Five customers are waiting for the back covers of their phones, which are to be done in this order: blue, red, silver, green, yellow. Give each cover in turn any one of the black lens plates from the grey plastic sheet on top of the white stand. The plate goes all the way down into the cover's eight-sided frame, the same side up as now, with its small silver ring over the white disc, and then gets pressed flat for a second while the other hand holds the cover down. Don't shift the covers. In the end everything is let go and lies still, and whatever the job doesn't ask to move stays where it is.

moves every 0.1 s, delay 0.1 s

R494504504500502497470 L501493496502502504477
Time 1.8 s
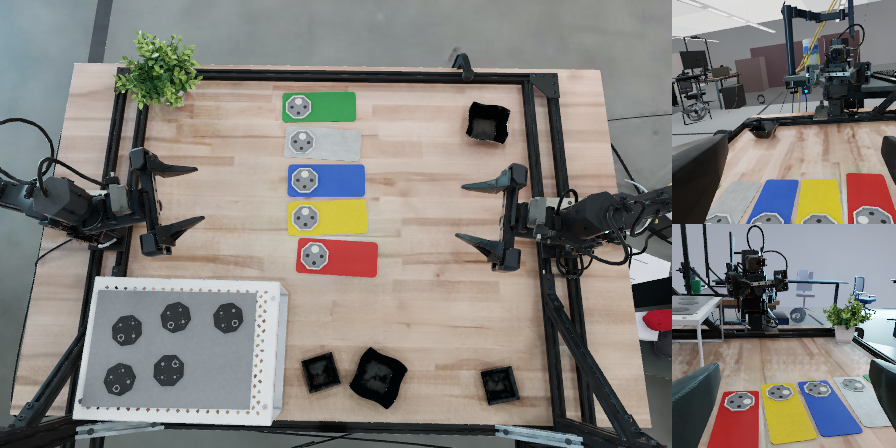C575 R547686306401496516516494599080 L439682311598492520521511403080

R487508509501505495470 L502486492505504508477
R477515517501507491481 L506485479512511518487
R469520522501508487500 L509490469519516528500
R464522524499508485500 L510495462522520533500
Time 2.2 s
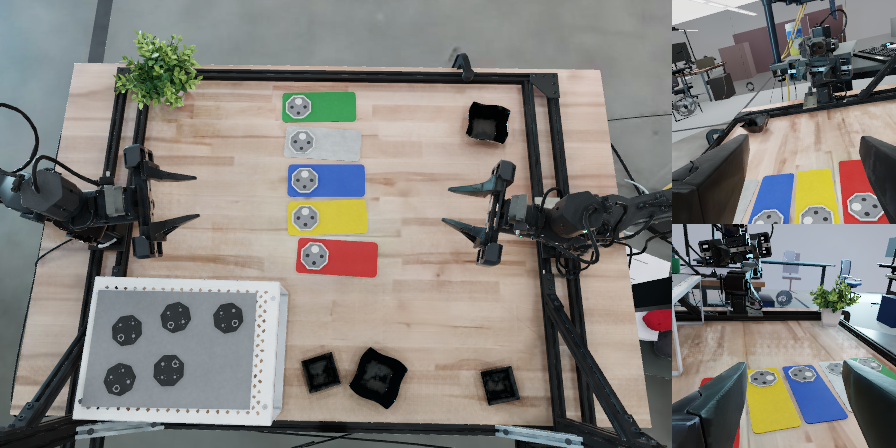C575 R541692311403507523523490597051 L439677306599506511509524403058

R463522524498507486500 L510500460523522534500
R463523525496505486500 L510504461523522535500
R463524525495504486500 L509505459522524535500
R463524525494503486500 L509508460521524535500
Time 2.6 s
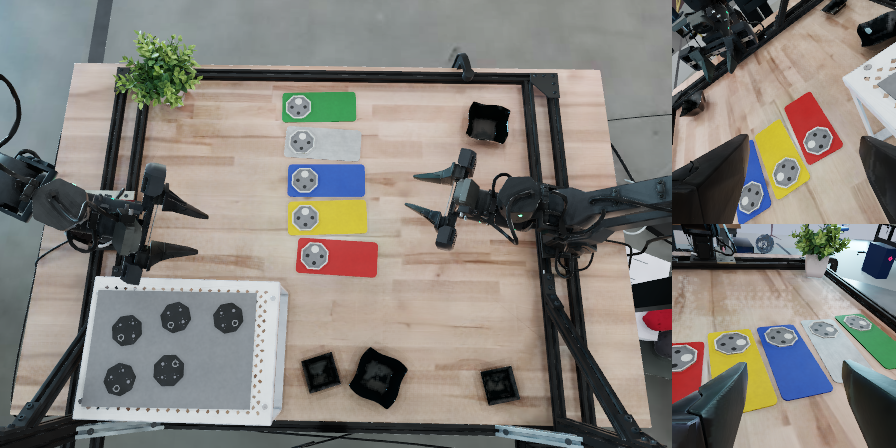C575 R528703321410530531529488595051 L442676291586551492464548420058

R464524524493503486500 L509508460520524535500
R464525524492502487500 L508510459519525536500
R464527522491501487500 L508510458517525536500
R467527522492501489500 L507513463514522533500
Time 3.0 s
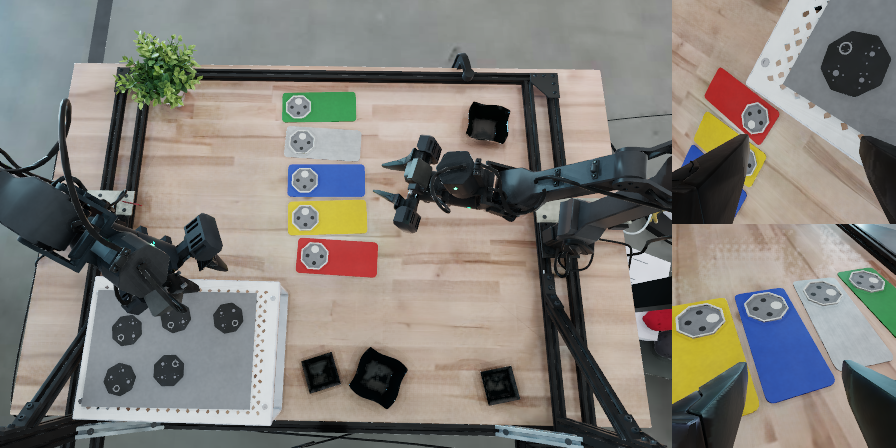C575 R515714331419550531531493595051 L446680275545589490419536454058

R470526520492500490500 L506513466512519530500
R479520513494500494500 L504512477508513521500
R487514508497500497500 L503510485505508514500
R494506503 L501506493502503507500
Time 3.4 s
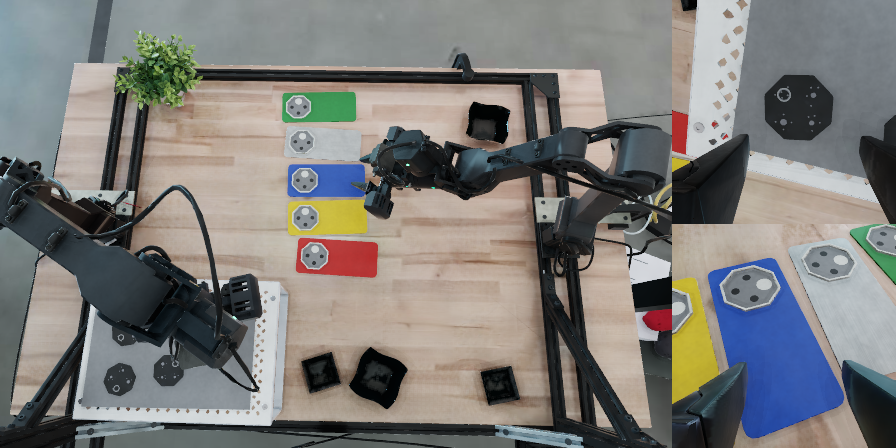C575 R506724337427563525531499595051 L448684263509600498403508479058

R496500500 L500503498
R497497500
R497497501
R498498501
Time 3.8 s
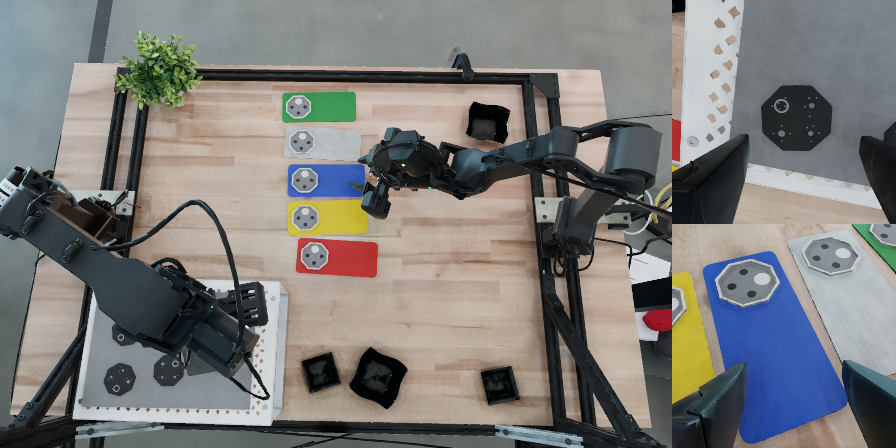C575 R505726337427564525532499595051 L448685262505600499402505480058

R497497501
hold
hold
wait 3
R500503499499500500460 L502503500
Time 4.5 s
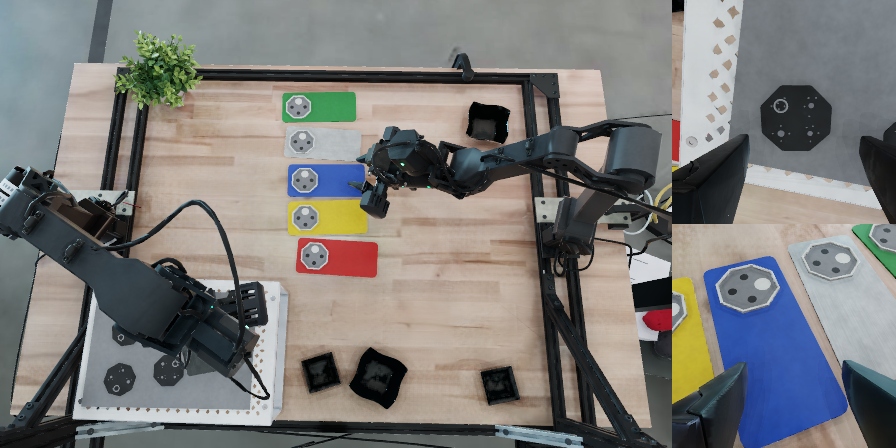C575 R505725337427563525532499595051 L448686262505600499402504480058

R500508498499500500460 L503507500
R500515499500500501462 L503513500500500502500
R500518499500500501482 L503517500
R501517499 L502517500501500502500
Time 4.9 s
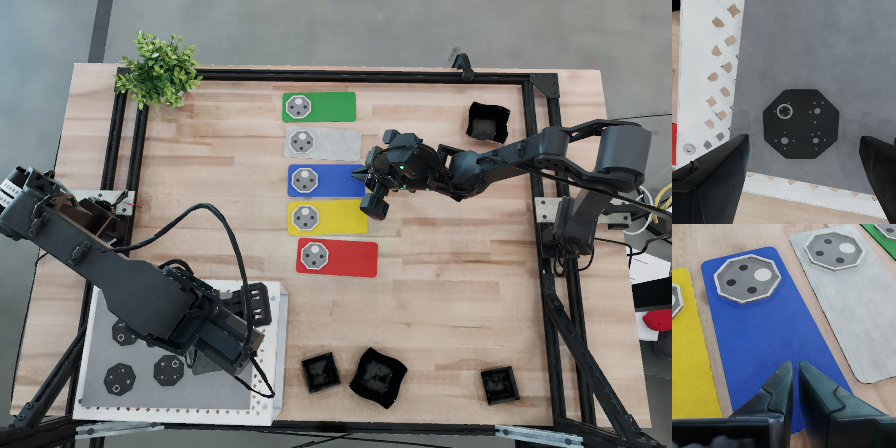C575 R505729337426563525531500595002 L449689262503600499402503480058

R502514499 L501515500
R503511499 L500512500501500502500
R504508498 L500510500
R504505499 L501506500
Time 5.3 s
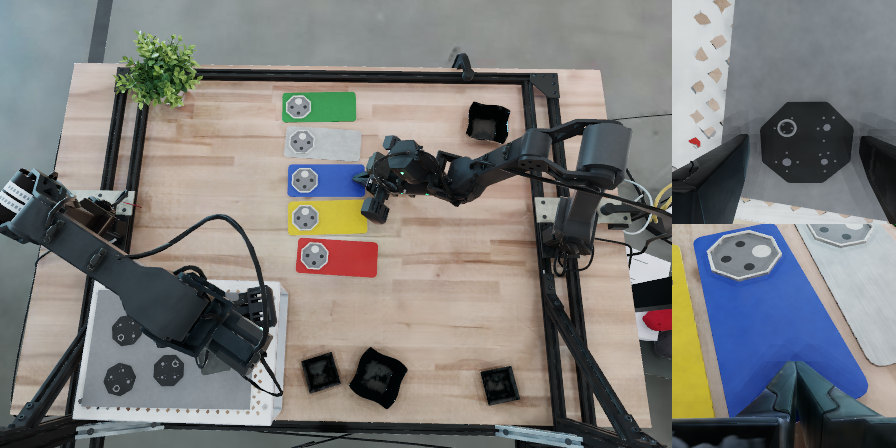C575 R505734337426562525531500595000 L449694262501600500402501480058

R504505499 L500504500
R502504499 L500502501
R502503499 L500502501
R502503499
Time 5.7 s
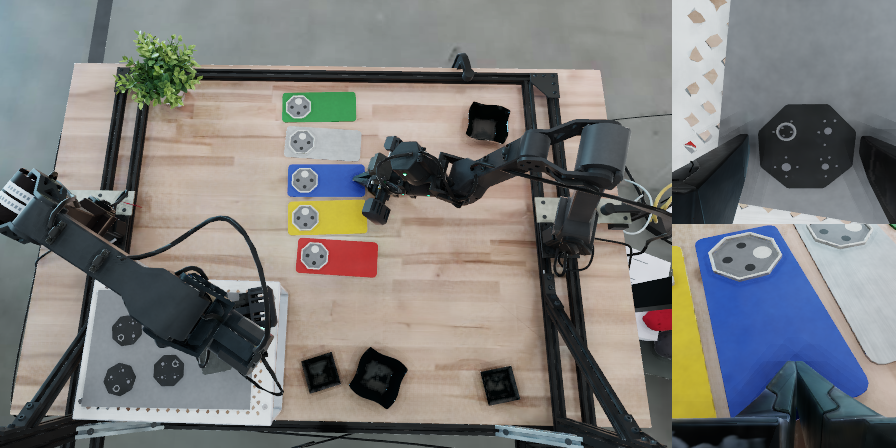C575 R506734337425561525531500595000 L449695262501600500402501480058

R502503500
R502504500
R501502499
R501502499
R501502500
R501502500
hold
R501502500
hold
R501502500
R502502500 L499501500501500501485
R501502500 L500501500501500501485
R501502499 L501502500501500500491
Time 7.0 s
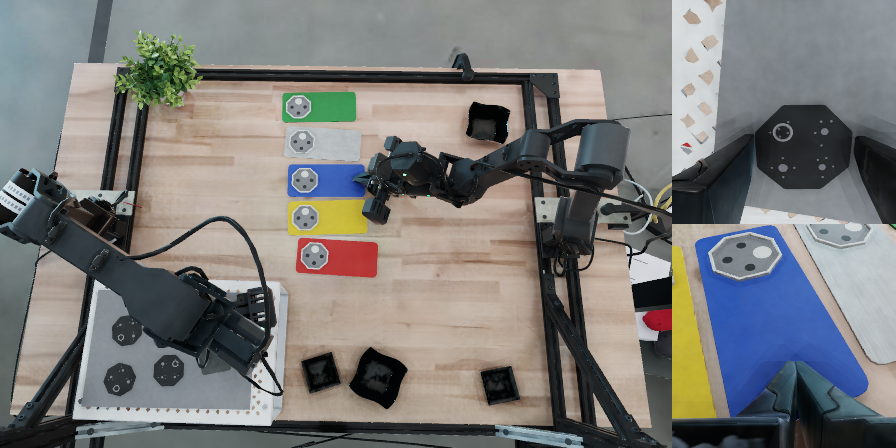C575 R506734337425561525531500595000 L449695262500600500402500480049

R501502499
R501502500
hold
L500501500500500501507
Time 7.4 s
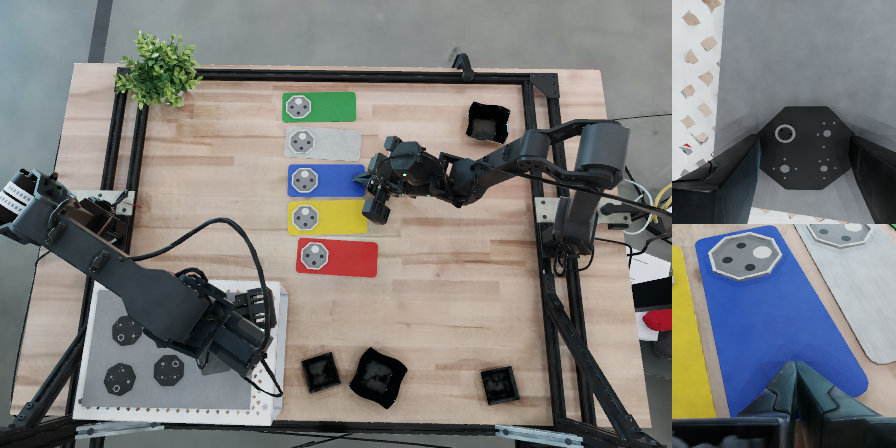C575 R506734337425561525531500595000 L449695262501600500402501481046

R501502500
R501502500
R501502500
L501491502500498499500
R501502500 L501481504499497498500
R501502499 L507476522499481498500
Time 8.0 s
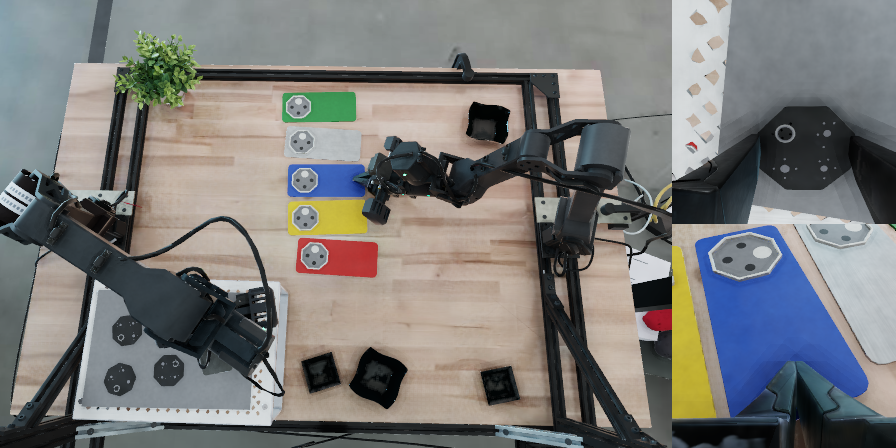C575 R506734337425561525531500595000 L450694262501600500402501479046

L513475539498467497500
R501502500 L517489552498456499500
R501502500 L519501554499453501500
L519511556499452503500
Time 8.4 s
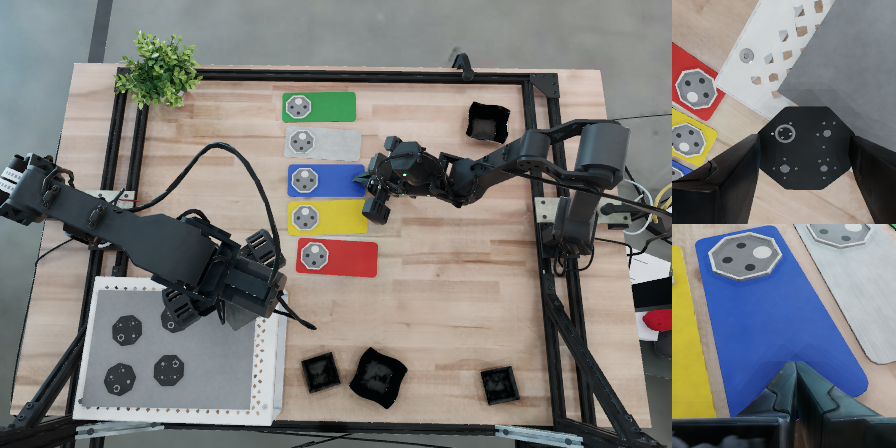C575 R506734337425561525531500595000 L455688278504600500422503437046

R501502500 L519515556500452503500
L519521557499452502500
R501502500 L519524556499452502500
L520528557499452501500
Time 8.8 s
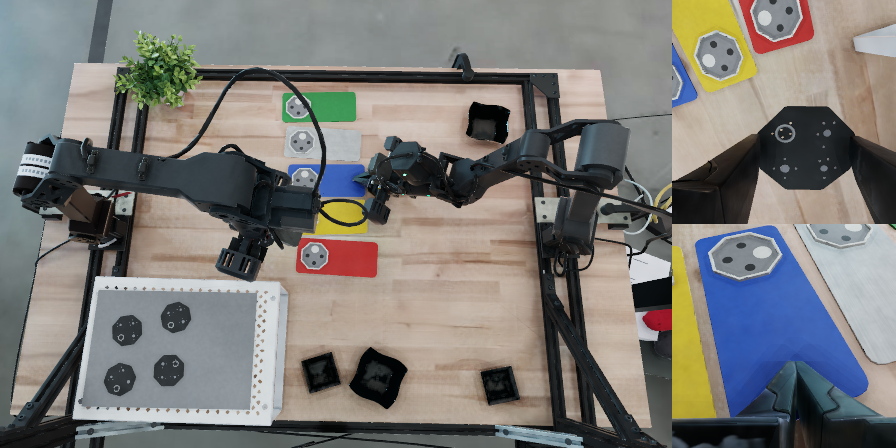C575 R506734337425561525531500595000 L463695300500600501479501402046

L521531558500452500500
L520536557500455500500
L519539555499457501500
R501502500 L517540545499465500500
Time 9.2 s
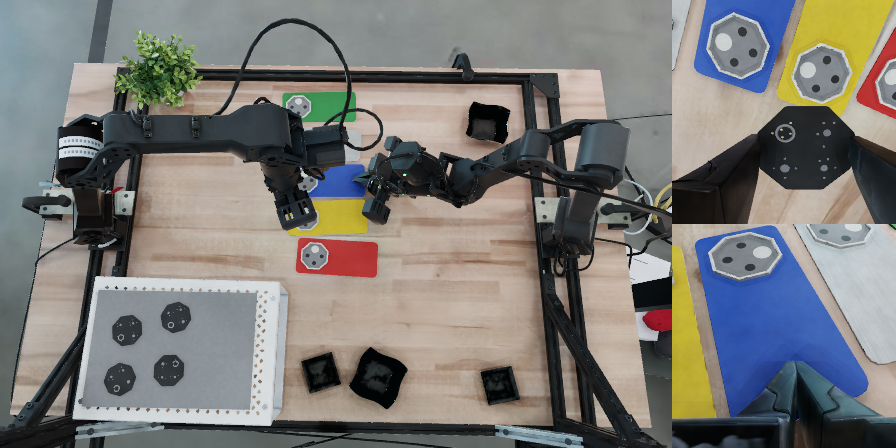C575 R506734337425561525531500595000 L472709322498600500543501410046

R501502500 L514539537500472500500
R501502500 L509531521500484500500
R501502500 L505522510500492500500
R502502500 L502510503
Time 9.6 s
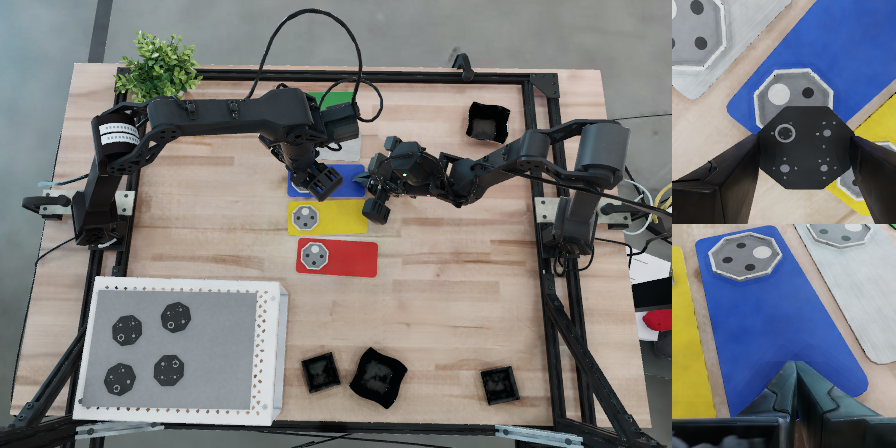C575 R506734337425561525531500595000 L477723334498600500570501429046

R502502500 L500503501
R501502499
R501502499
R501502500
hold
R501502500
hold
R501502499
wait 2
L500504501
R501502500 L500508502500499500500
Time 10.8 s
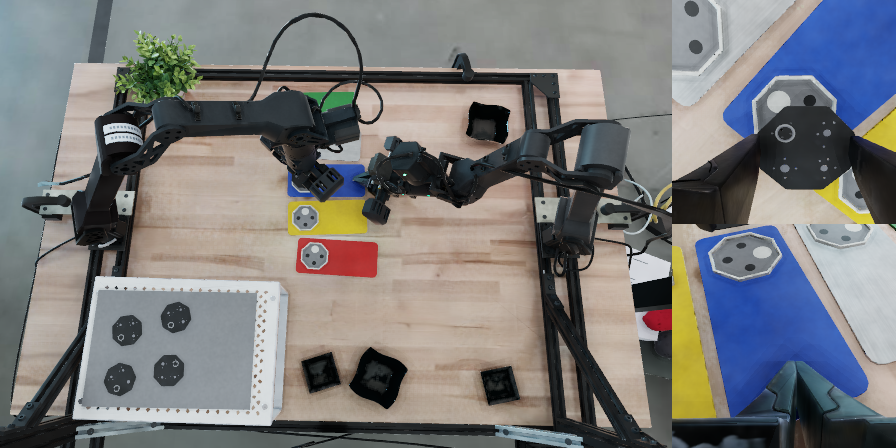C575 R506734337425561525531500595000 L478725335498600500571501429046

L500513504
L500517504500498500500
L500515502
L499514500
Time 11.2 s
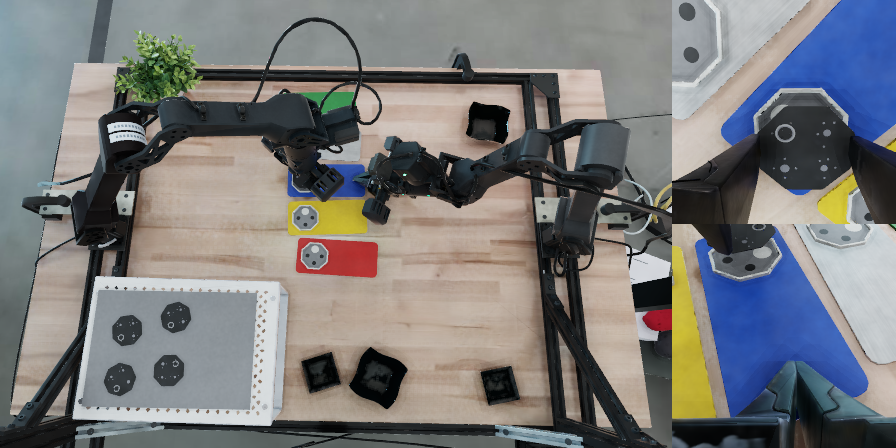C575 R506734337425561525531500595000 L478730336498600500572501431046

L500509500
L500506500
L500503501
hold
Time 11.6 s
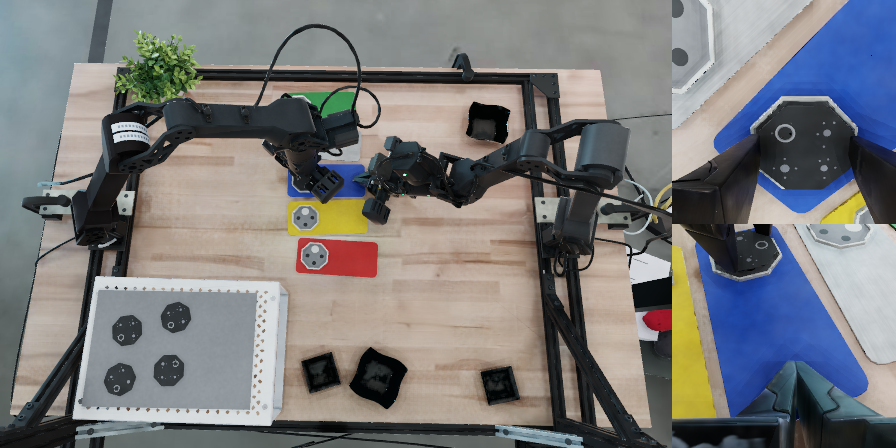C575 R506734337425561525531500595000 L478733336498600500573501431046

hold
hold
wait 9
L500500499500500500514
L500500499500500500508
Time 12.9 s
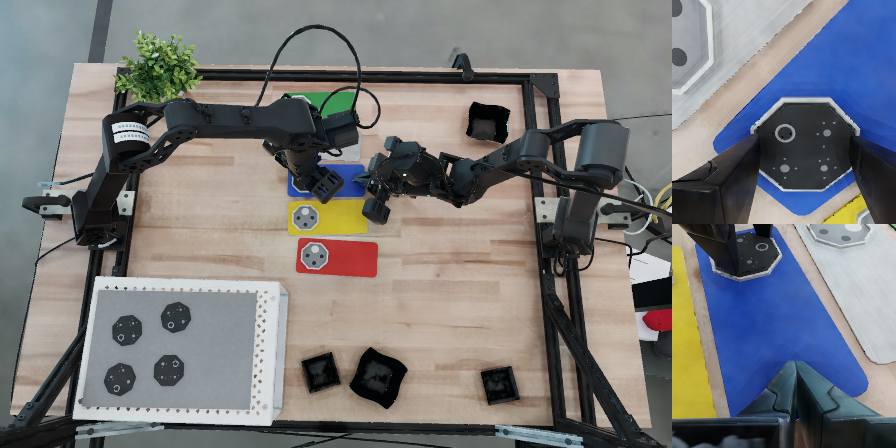C575 R506734337425561525531500595000 L478733336498600500573501431048

R501502500
hold
hold
hold
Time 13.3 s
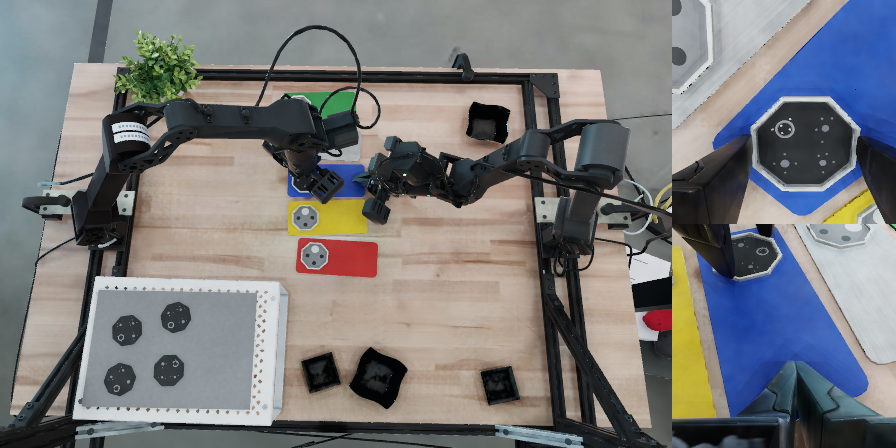C575 R506734337425561525531500595000 L478733336498600500573501431054

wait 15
L500500500500500500460
L499499499500501500460
L500499499500501500460
L500500500500500500479
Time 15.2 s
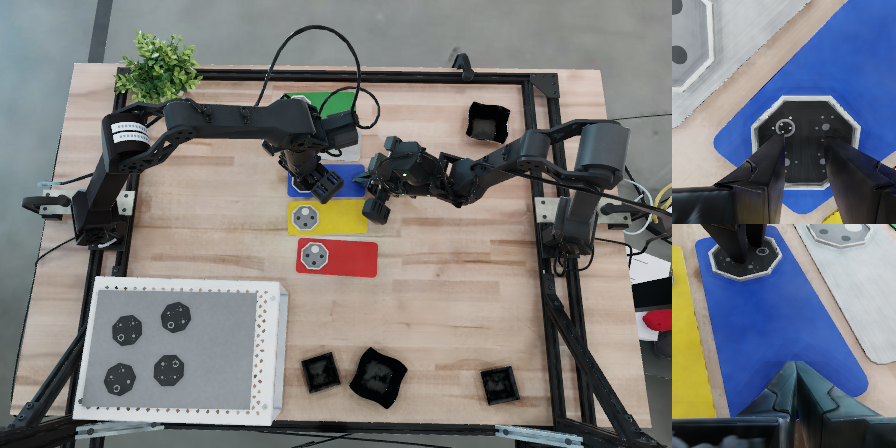C575 R506734337425561525531500595000 L477733336498600500573501431014

L501500500500500500494
L500501500
L500504500
R501502500 L500506500
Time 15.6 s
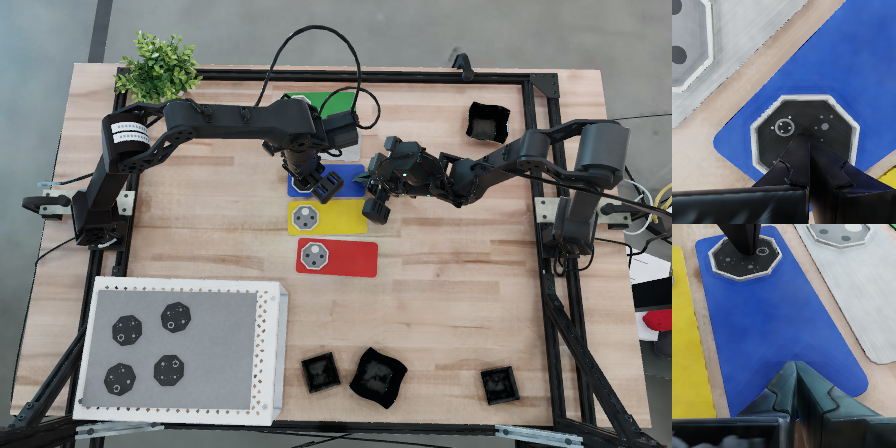C575 R506734337425561525531500595000 L477733336498600500572501431000

L500505500
L499505500
L499504500
L499503500
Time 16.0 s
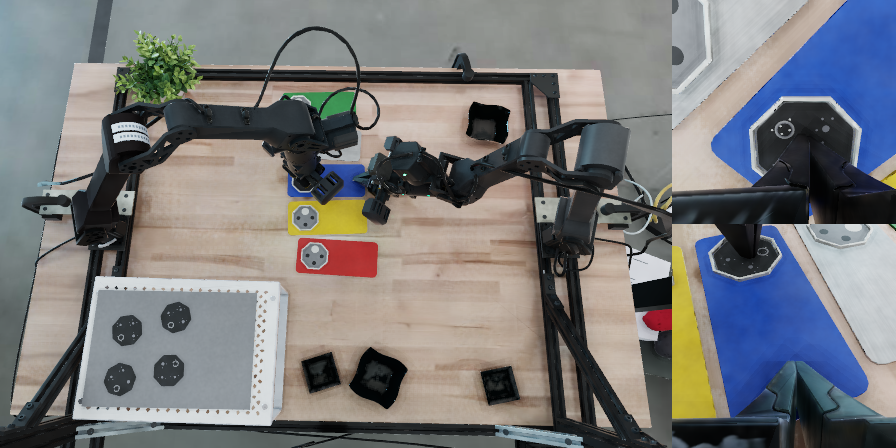C575 R506734337425561525531500595000 L477734336499600500572501431000

L499503500
L499503500
L500503500
L499503500
L500503500
L499504500
R502502500 L499503500
L499503500
R501502499 L499503500
R501502499 L499503500
R501502500 L500499500
L499496500
R497496500 L500493500
R494491502 L500490500
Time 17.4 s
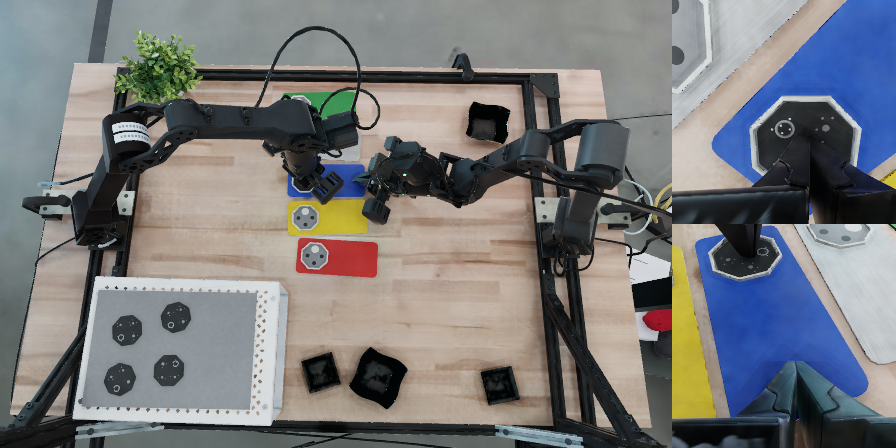C575 R506734337425561525531500595000 L477733336498600500572502431000

R495493502 L500492501
R497495501 L501497500
R498496501
R498496501
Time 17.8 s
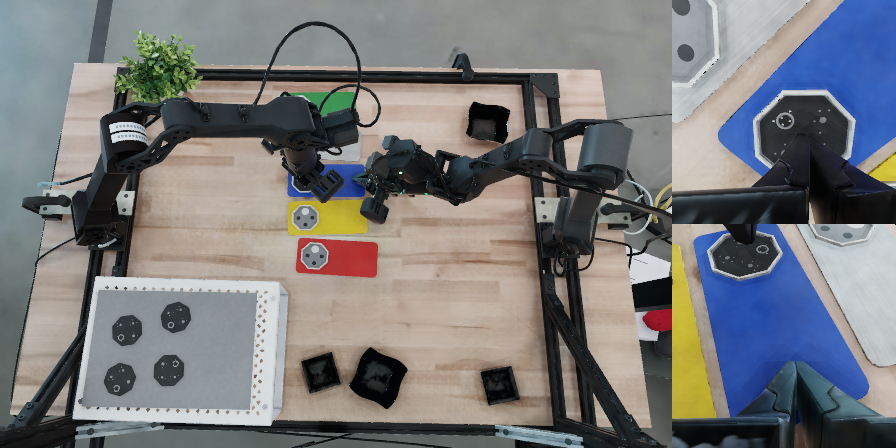C575 R505734337427563524531500595000 L477731336498600500572502431000

R497496500
R498496501
R498497501
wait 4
R502494495500499500500 L499490499500501500540
R502488488500497500500 L498479498500501500540
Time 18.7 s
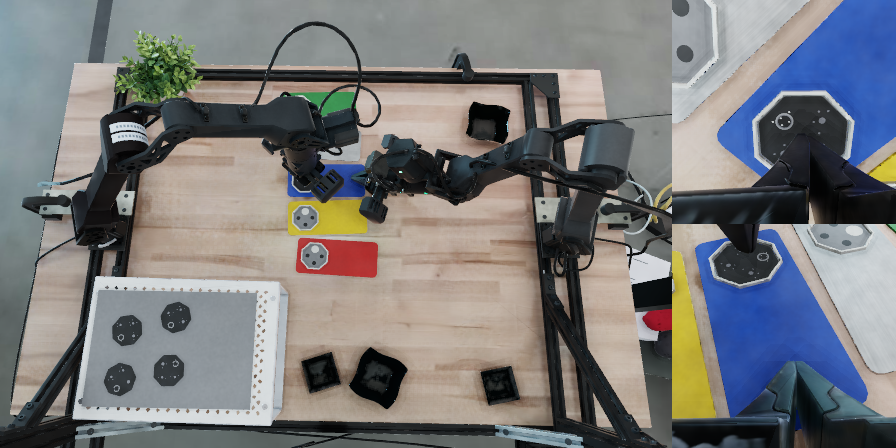C575 R505732337426563524531500595000 L478731336498600500572501431005

R505485472500493500500 L492460488500511499540
R507485458500490500500 L486448478500520500527
R509490450500487500500 L478447465500532500514
R508492449500486500500 L473452458501539500505
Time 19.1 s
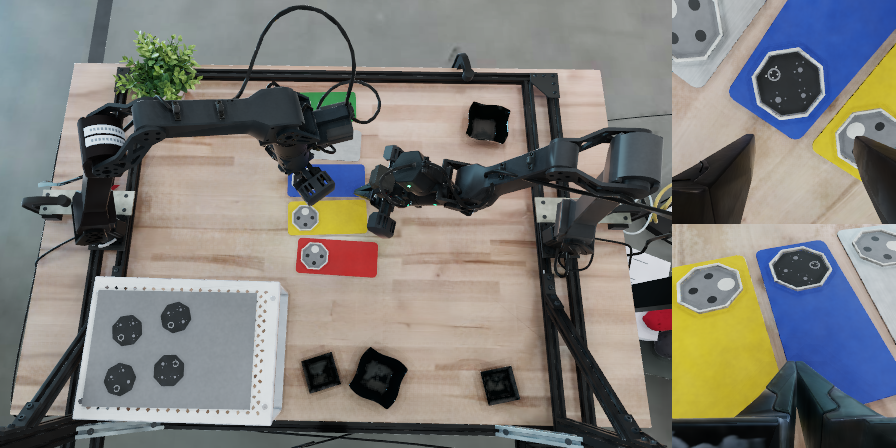C575 R506727324424562516521500598000 L473714330498600501557501418054

R509496449500486500500 L469461453501546500500
R508498449500486500500 L468466451500548500500
R508503451500486500500 L469474451500548500500
R508507454500487500500 L470478453500548500500
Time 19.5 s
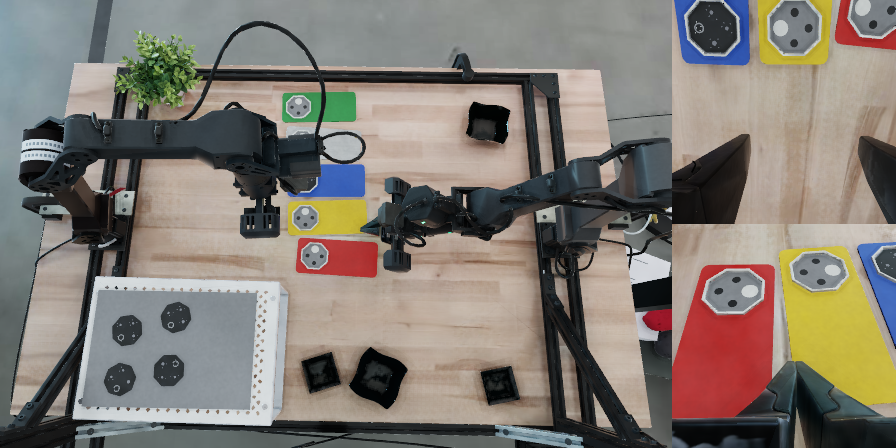C575 R509725304422562501501500600000 L460699312499600501498501400056

R505509469500491500500 L471482455500548500500
R503512483500495500500 L471484456500549499500
R501508495 L472487457501548499500
R501503497 L473489458501548499500
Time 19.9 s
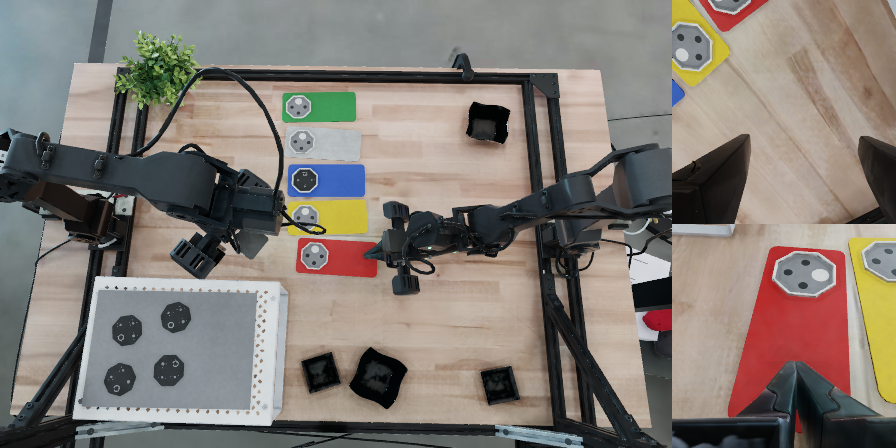C575 R511729294422562492490500600000 L448691295500600501435501424056

L474492459501548500500
L474493459500548500500
L474496459500548500500
L474498460500548500500
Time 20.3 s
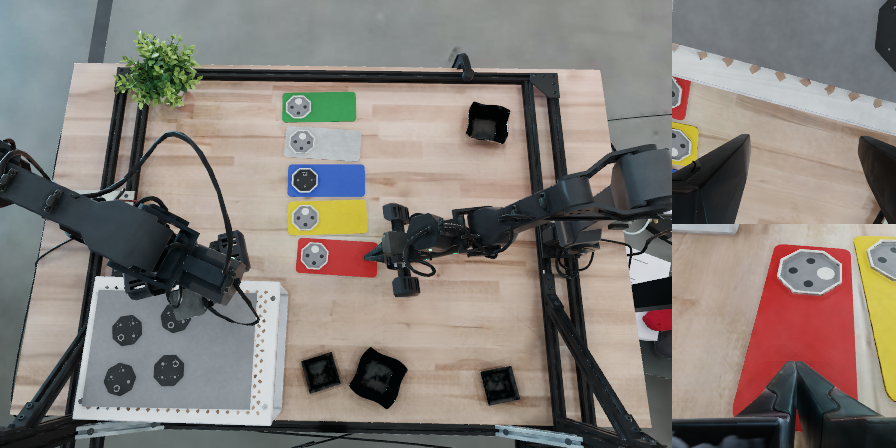C575 R511729293422562492490500599000 L438688279501600501402501481056

L477503464500544500500
L479506468500540500500
L486511479501526500500
L492513487500516499500
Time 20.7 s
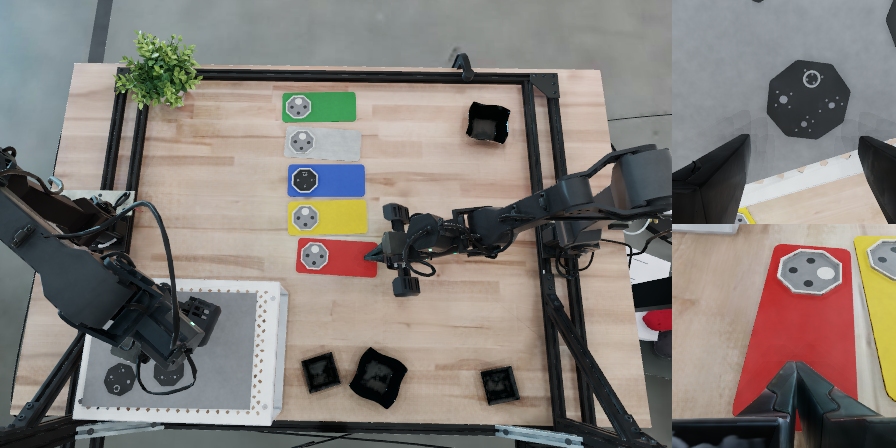C575 R511729293422562492490500599000 L429689265501600500408500539056

L497509495500506500500
L499503498
hold
hold
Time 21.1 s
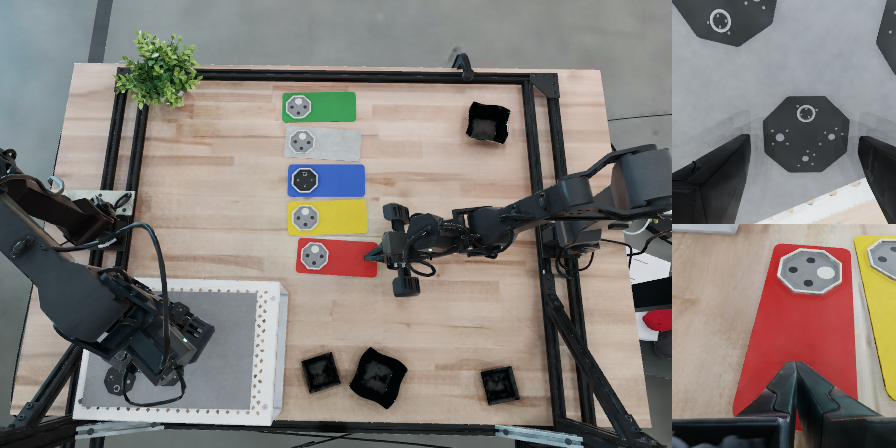C575 R511729293422562492490500599000 L428692263501600500412501548056

hold
hold
R499503501 L500503500
R499508502 L501506500
R500510501 L501508500
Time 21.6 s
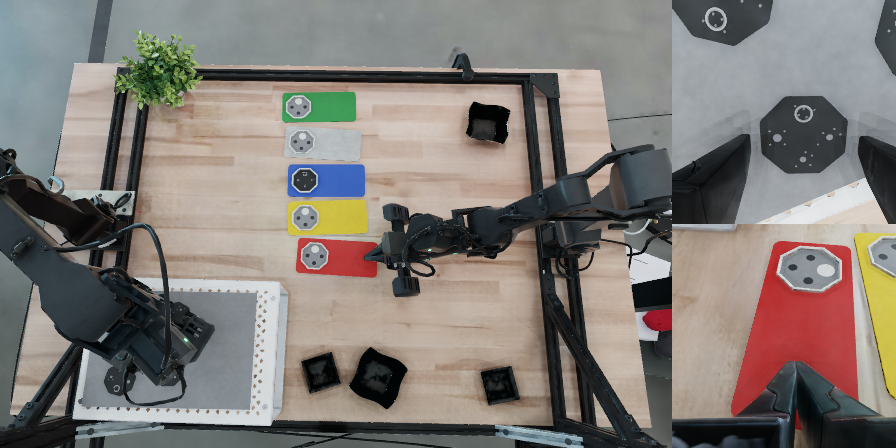C575 R511730293422562492490500599000 L428692263501600500412501548056

R502512500 L501509500
R503510500 L501506499
R505507500 L500504500
R504504500
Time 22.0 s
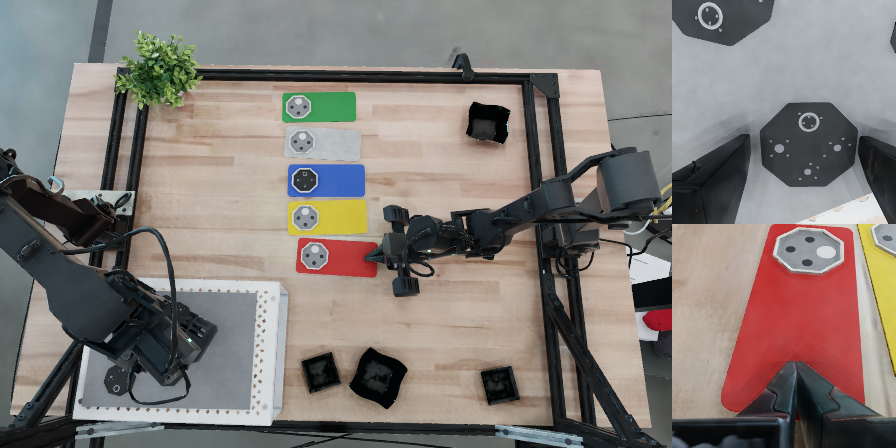C575 R512734294422562492490500600000 L428695263501600500412501547056

R504504500
R502503500
R502503500
R502502500
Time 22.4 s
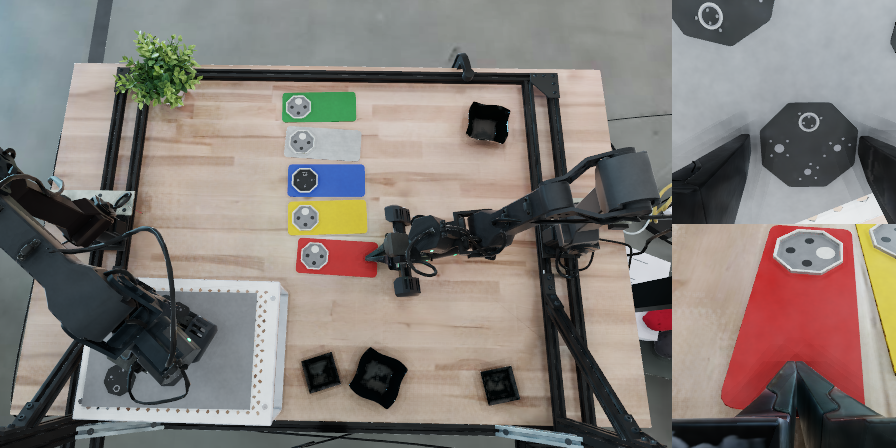C575 R512734294421561492490500600000 L428695263501600500412501547056

R502503500
R502503500
R501502500
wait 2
L499501500500499500486
L500501500500499500486
L500501500500500500491
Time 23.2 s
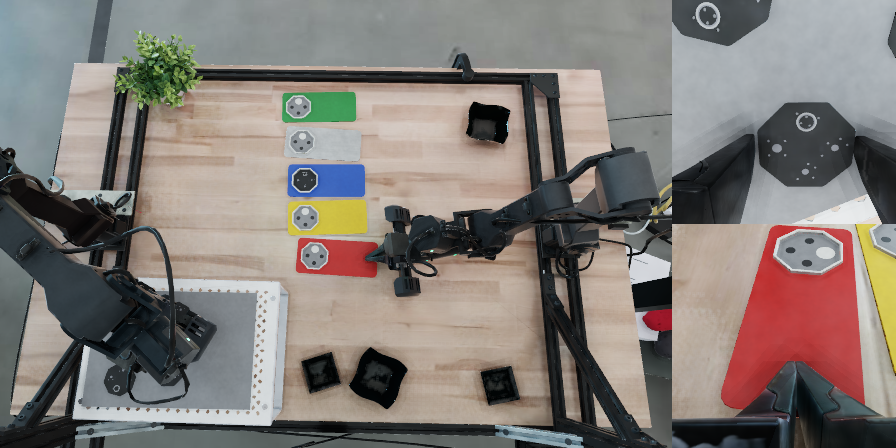C575 R512734294421561492490500600000 L428695263501600500412501547049

hold
hold
hold
L500501500500500500507
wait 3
L502493501500495500500
L504486503500491500500
L512482508499477500500
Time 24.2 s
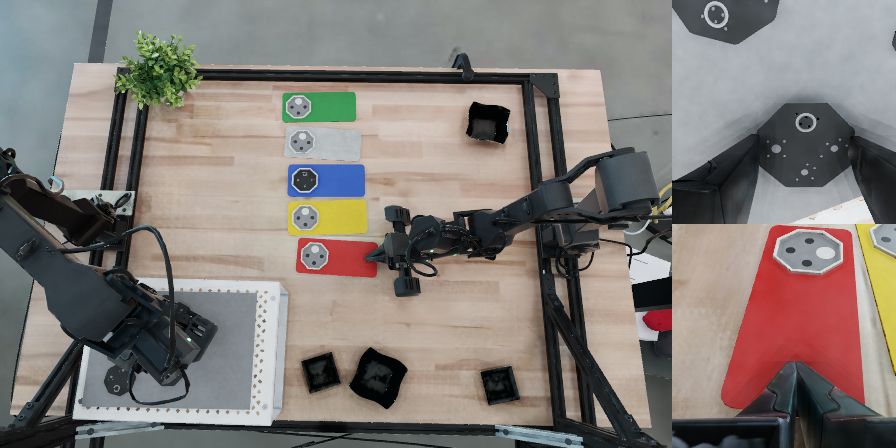C575 R512734294421561492490500600000 L429694263502600499410502544046

L517482512499465500500
L521484514498456500500
L523487515498455499500
L523490516497454499500
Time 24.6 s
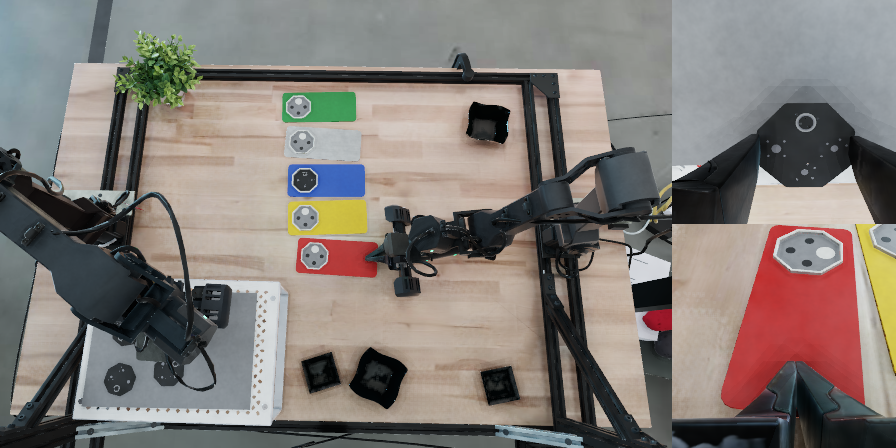C575 R512734294421561492490500600000 L435687267503600499400503496046

L523492515497454498500
L524493515497454499500
L524494516497454499500
L524497516497454500500
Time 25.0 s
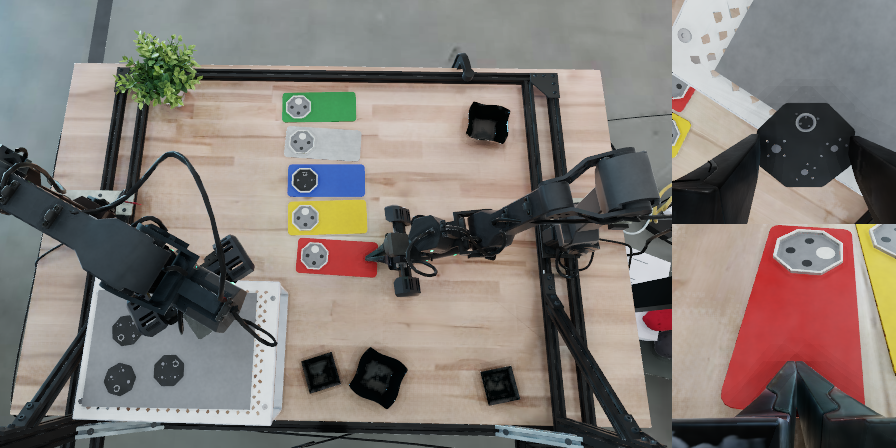C575 R512734294421561492490500600000 L445684272506600498423503437046

L524498515497454501500
L524500515497454501500
L524501516497454501500
L524504516497454501500
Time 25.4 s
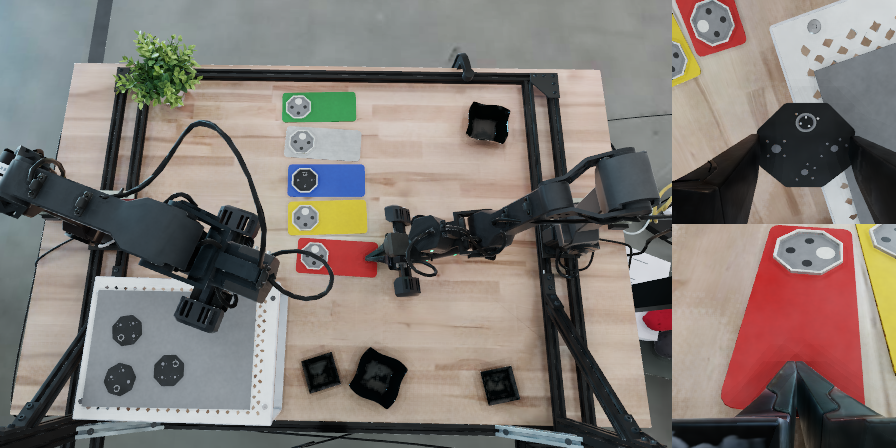C575 R512734294421561492490500600000 L454684278506600499476500403046

L525505516496454501500
L525509516497454502500
L525511517497454503500
L525515517498454503500
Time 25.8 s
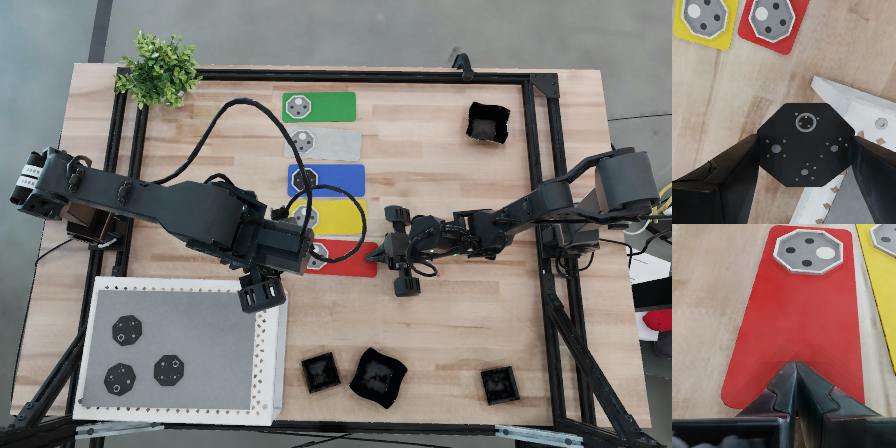C575 R512734294421561492490500600000 L465687284505600499540497408046

L525519516498455503500
L526529517499454504500
L527536517499454504500
L524549515499459503500
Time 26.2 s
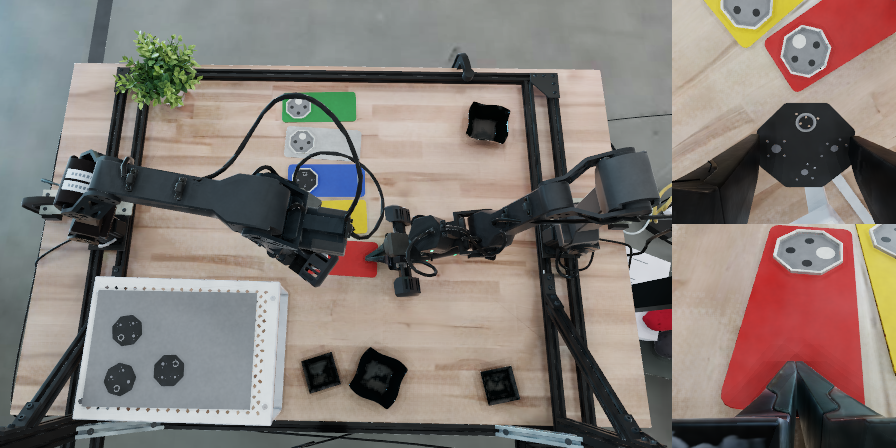C575 R512734294421561492490500600000 L476697290500600500587500450046

L521558513499464502500
L514558509500477501500
L509552504500487500500
L504536501500495500500
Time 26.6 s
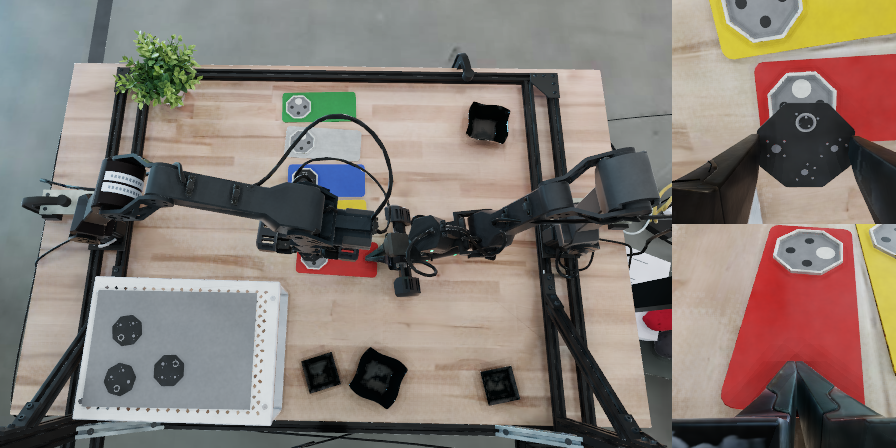C575 R512734294421561492490500600000 L484719295498600499600502491046

L501525500
L500511500
L499504500
hold
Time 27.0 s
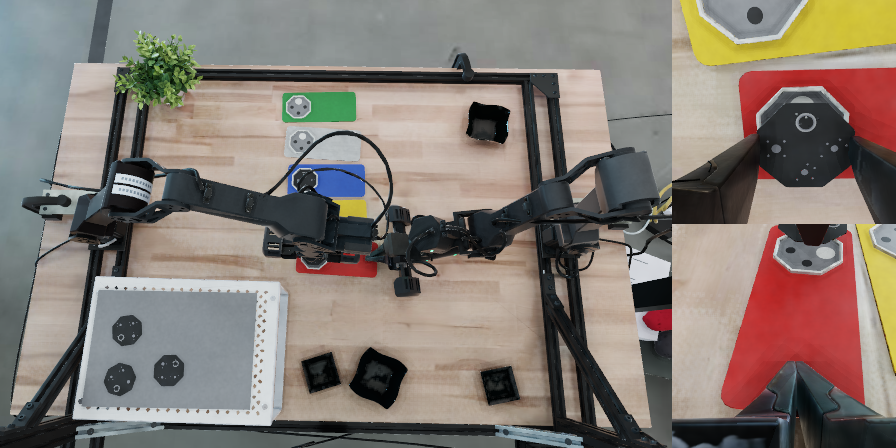C575 R512734294421561492490500600000 L485728295497600499600503494046

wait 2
L500503499
L500507499500499500500
L500510500
L500511499
L500508499
